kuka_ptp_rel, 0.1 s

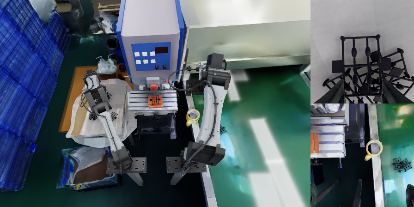R joints -13 77 98 -84 -6 -11, 273 -206 477, 46 0 -89, -1 -100 0, 98. L joints 25 157 132 -59 -1 -48, 485 391 110, 9 7 -99, 96 -28 7, 40. Camera -180 -4 1106, 52 1 -85, -1 -100 -1

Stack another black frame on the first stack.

L: PTP_REL {A1 0.07, A2 -1.11, A3 -0.27, A4 -0.79, A5 0.10, A6 0.04}
L: GRIP(29.9)
